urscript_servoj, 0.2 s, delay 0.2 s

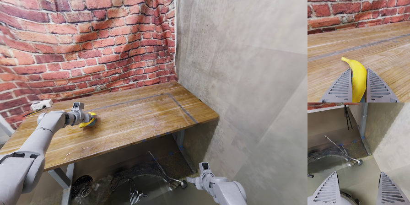R joints -68 -1 -1 -101 0 -53 -1, 439 -232 -212, 50 -1 -86, 1 -100 2, 119. L joints 18 35 4 -52 -18 34 -22, 769 506 44, 79 -1 -61, -1 -100 0, 43. Base. Camera 49 23 643, 83 2 -56, 1 -100 -3
servoj([-1.1813, -0.0116, -0.0146, -1.7703, -0.0047, -0.9311, -0.0130]) # right
rq_move(2) # right
servoj([0.3094, 0.6050, 0.0702, -0.9161, -0.3146, 0.5960, -0.3800]) # left
rq_move(163) # left
set_base([0.000, 0.000, 0.0000])

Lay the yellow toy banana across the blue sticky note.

rq_move(1) # right
servoj([0.2917, 0.5952, 0.0832, -0.8539, -0.3100, 0.5541, -0.3794]) # left
rq_move(174) # left
